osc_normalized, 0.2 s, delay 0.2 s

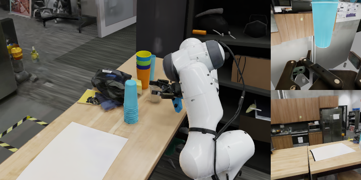R 372 -429 204, 89 43 17, -44 90 2, 89. Camera 5 686 923, 32 -79 -53, -93 -37 0

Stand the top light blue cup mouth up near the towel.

[0.000, -0.002, -0.001, 0.000, 0.000, 0.000, -1.00]
